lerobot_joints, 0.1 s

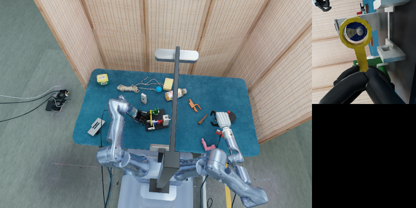R joints -25 -93 69 -104 -159 16 36, 355 -320 196, 21 70 -68, 92 9 37, 39, tips -33 97 115, -52 126 135, -52 87 95, -55 85 65, -70 83 53. L joints -84 -96 47 -44 -55 -49 -40, 406 101 64, 39 -92 -5, 12 10 -99, 16, tips 19 102 111, 43 112 135, 38 76 82, 48 74 63, 62 70 51. Camera -155 32 1297, 47 2 -88, 8 -100 2
{"right_j1.pos": -25.4, "right_j2.pos": -92.7, "right_j3.pos": 69.5, "right_j4.pos": -104.3, "right_j5.pos": -159.4, "right_j6.pos": 15.6, "right_j7.pos": 36.1, "right_grip.pos": 41, "right_thumb_x.pos": -32.9, "right_thumb_y.pos": 96.9, "right_thumb_z.pos": 114.8, "right_index_x.pos": -52.1, "right_index_y.pos": 126.3, "right_index_z.pos": 135.5, "right_middle_x.pos": -52.5, "right_middle_y.pos": 86.9, "right_middle_z.pos": 95.0, "right_ring_x.pos": -55.1, "right_ring_y.pos": 84.7, "right_ring_z.pos": 64.8, "right_little_x.pos": -70.4, "right_little_y.pos": 82.8, "right_little_z.pos": 53.1, "left_j1.pos": -83.7, "left_j2.pos": -95.8, "left_j3.pos": 46.6, "left_j4.pos": -43.8, "left_j5.pos": -55.2, "left_j6.pos": -49.1, "left_j7.pos": -39.8, "left_grip.pos": 17, "left_thumb_x.pos": 19.1, "left_thumb_y.pos": 101.6, "left_thumb_z.pos": 110.8, "left_index_x.pos": 43.5, "left_index_y.pos": 111.8, "left_index_z.pos": 135.5, "left_middle_x.pos": 38.2, "left_middle_y.pos": 76.0, "left_middle_z.pos": 82.4, "left_ring_x.pos": 48.3, "left_ring_y.pos": 74.5, "left_ring_z.pos": 63.3, "left_little_x.pos": 62.3, "left_little_y.pos": 70.0, "left_little_z.pos": 51.2}

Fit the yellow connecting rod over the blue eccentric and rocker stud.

{"right_j1.pos": -25.4, "right_j2.pos": -92.7, "right_j3.pos": 69.5, "right_j4.pos": -104.3, "right_j5.pos": -159.4, "right_j6.pos": 15.6, "right_j7.pos": 36.1, "right_grip.pos": 47, "right_thumb_x.pos": -32.7, "right_thumb_y.pos": 97.0, "right_thumb_z.pos": 114.5, "right_index_x.pos": -52.0, "right_index_y.pos": 125.9, "right_index_z.pos": 135.4, "right_middle_x.pos": -52.5, "right_middle_y.pos": 86.9, "right_middle_z.pos": 95.0, "right_ring_x.pos": -55.1, "right_ring_y.pos": 84.7, "right_ring_z.pos": 64.8, "right_little_x.pos": -70.4, "right_little_y.pos": 82.8, "right_little_z.pos": 53.1, "left_j1.pos": -84.6, "left_j2.pos": -94.7, "left_j3.pos": 45.3, "left_j4.pos": -48.1, "left_j5.pos": -56.6, "left_j6.pos": -46.3, "left_j7.pos": -38.7, "left_grip.pos": 0, "left_thumb_x.pos": 19.2, "left_thumb_y.pos": 101.5, "left_thumb_z.pos": 111.0, "left_index_x.pos": 43.5, "left_index_y.pos": 111.6, "left_index_z.pos": 135.4, "left_middle_x.pos": 38.2, "left_middle_y.pos": 76.0, "left_middle_z.pos": 82.3, "left_ring_x.pos": 48.3, "left_ring_y.pos": 74.5, "left_ring_z.pos": 63.3, "left_little_x.pos": 62.3, "left_little_y.pos": 70.0, "left_little_z.pos": 51.1}
